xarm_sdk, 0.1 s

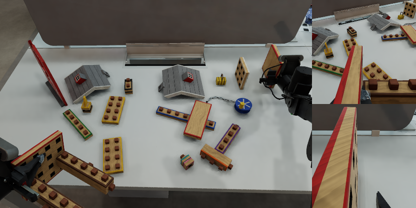R 698 -448 67, 97 -3 -26, -2 -100 0, 46. L 244 299 220, 85 -43 -32, -46 -89 -1, 16. Camera -1 -1 701, 64 4 -77, 2 -100 -3
right.set_servo_cartesian([698.5, -447.5, 67.0, 179.0, -75.0, -0.5])
right.set_gripper_position(445)
left.set_servo_cartesian([244.3, 298.9, 219.6, -177.9, -71.6, -29.3])
left.set_gripper_position(150)

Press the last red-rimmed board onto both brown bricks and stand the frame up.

right.set_servo_cartesian([698.6, -446.6, 66.1, 178.7, -75.0, -0.1])
right.set_gripper_position(14)
left.set_servo_cartesian([244.4, 299.0, 219.9, -177.6, -71.6, -29.5])
left.set_gripper_position(0)
